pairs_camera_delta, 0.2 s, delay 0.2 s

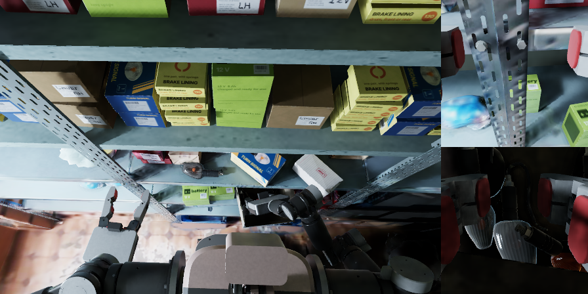R 161 243 1321, -14 9 99, 97 -17 15, 54. L -331 167 1055, 9 -76 64, 99 12 0, 106. Camera 1397, -1 -39 -92

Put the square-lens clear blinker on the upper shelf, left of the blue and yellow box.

R: position x=+0 y=+5 z=+5 rotation rx=-1.2 ry=-0.4 rz=-0.8 grip=-1 | L: position x=+0 y=+0 z=+0
